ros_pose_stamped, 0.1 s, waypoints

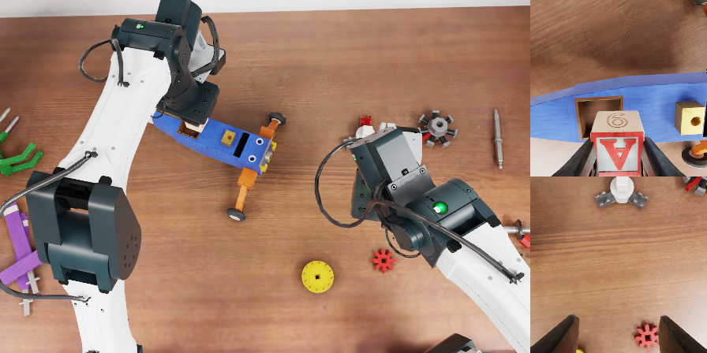R 271 -157 190, 48 -5 -88, -15 -99 -2, 50. L 432 135 148, 13 -9 -99, -42 -91 3, 29. Camera 24 20 904, 36 0 -93, -3 -100 -1
right_pose: {position: {x: 0.2707, y: -0.1567, z: 0.1898}, orientation: {x: 0.966, y: -0.073, z: 0.248, w: 0.009}}
right_gripper: {position: 0.0497}
left_pose: {position: {x: 0.4318, y: 0.1353, z: 0.1476}, orientation: {x: 0.974, y: -0.215, z: 0.072, w: 0.030}}
left_gripper: {position: 0.0288}

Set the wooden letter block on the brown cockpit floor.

right_pose: {position: {x: 0.2705, y: -0.1575, z: 0.1907}, orientation: {x: 0.966, y: -0.075, z: 0.247, w: 0.013}}
right_gripper: {position: 0.0504}
left_pose: {position: {x: 0.4361, y: 0.1452, z: 0.1476}, orientation: {x: 0.974, y: -0.212, z: 0.084, w: 0.012}}
left_gripper: {position: 0.0000}
